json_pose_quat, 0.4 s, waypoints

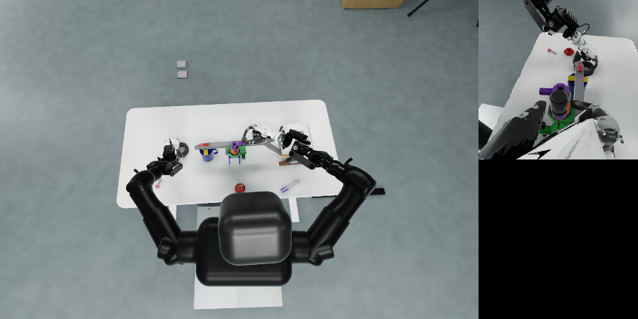R 446 -13 271, -18 84 -50, 98 21 0, 31, tips -17 118 199, -17 166 214, -29 117 165, -49 121 160, -70 124 156. L 501 336 10, 9 -24 -97, 95 33 0, 82, tips 15 80 204, 17 189 204, 30 114 158, 51 119 153, 72 125 149. Camera 2 26 1207, 35 -1 -94, 0 -100 1
{"right": {"position": [0.446, -0.013, 0.271], "rotation": [0.388, -0.543, -0.676, -0.314], "gripper": 0.031, "thumb": [-0.017, 0.118, 0.199], "index": [-0.017, 0.166, 0.214], "middle": [-0.029, 0.117, 0.165], "ring": [-0.049, 0.121, 0.160], "little": [-0.070, 0.124, 0.156]}, "left": {"position": [0.501, 0.336, 0.010], "rotation": [0.107, 0.576, 0.807, -0.075], "gripper": 0.082, "thumb": [0.015, 0.080, 0.204], "index": [0.017, 0.189, 0.204], "middle": [0.030, 0.114, 0.158], "ring": [0.051, 0.119, 0.153], "little": [0.072, 0.125, 0.149]}}

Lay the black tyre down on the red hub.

{"right": {"position": [0.445, -0.013, 0.271], "rotation": [0.388, -0.542, -0.676, -0.314], "gripper": 0.037, "thumb": [-0.017, 0.119, 0.199]}, "left": {"position": [0.501, 0.335, 0.029], "gripper": 0.039, "middle": [0.030, 0.114, 0.157]}}
